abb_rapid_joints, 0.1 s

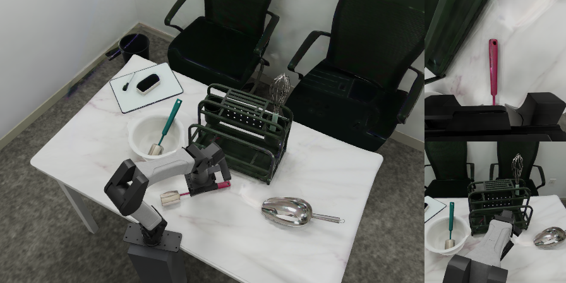R joints -38 76 50 -55 -6 24, 182 -94 69, 20 -1 -98, -86 -48 -17, 50. Camera -473 -314 1302, 58 12 -81, 21 -98 0
MoveAbsJ [-37.7,75.7,49.9,-54.7,-6.3,24.4], vmax, fine, tool0;
g_MoveTo 49.7;

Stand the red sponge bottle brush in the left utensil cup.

MoveAbsJ [-38.5,78.4,51.4,-53.6,-6.3,23.4], vmax, fine, tool0;
g_MoveTo 49.8;
